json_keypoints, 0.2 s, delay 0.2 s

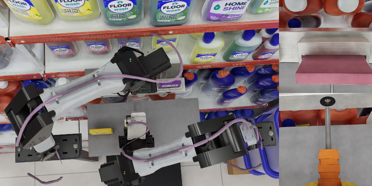R 48 27 58, 73 -1 -68, -1 -100 0, 15. L 163 32 126, 14 2 -99, 0 -100 -2, 85. Camera -84 22 1116, 22 -1 -98, -6 -100 0
{"right": {"points": [-39.6, 28.4, 140.0, 48.2, 45.2, 58.0, 48.0, 9.8, 58.2]}, "left": {"points": [146.5, 29.9, 245.2, 163.3, -20.2, 125.3, 163.5, 85.1, 127.5]}}

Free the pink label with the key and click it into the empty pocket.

{"right": {"points": [-33.0, 29.9, 138.5, 55.2, 37.8, 57.0, 55.1, 17.8, 57.3]}, "left": {"points": [151.4, 25.8, 223.7, 167.2, -26.2, 104.3, 167.5, 79.9, 105.3]}}
